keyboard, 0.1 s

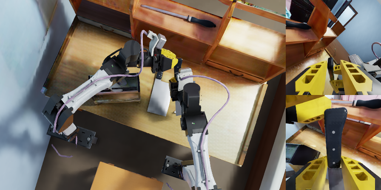R 141 1237 286, -19 60 78, 98 6 19, 28. L 117 1162 348, 99 15 6, 15 -70 -69, 31. Camera 1507, 0 98 18, 100 0 0

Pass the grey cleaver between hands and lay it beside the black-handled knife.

R> x28 L> a12 r1 s1 i2 j1 z8
